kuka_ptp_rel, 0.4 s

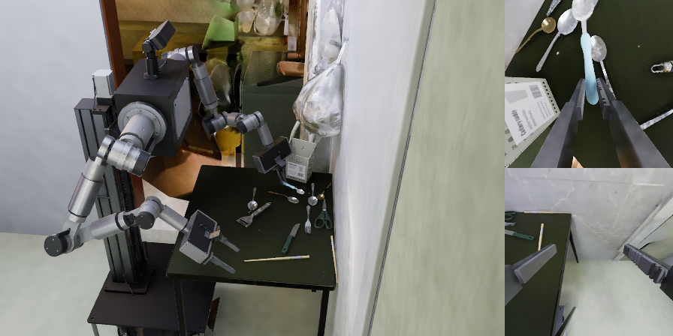R joints 65 -68 -68 -138 28 65 2, 315 -414 182, 78 -3 -62, -1 -100 4, 92. L joints -106 -91 144 -104 2 99 -8, 446 176 67, 35 -6 -93, -68 -70 -21, 15. Camera 491 -1562 1322, -8 82 -56, 99 10 0

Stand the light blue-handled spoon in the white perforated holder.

L: PTP_REL {A1 0.77, A2 6.15, A3 16.79, A4 -9.79, A5 14.99, A6 1.80, A7 15.32}
L: GRIP(0.0)
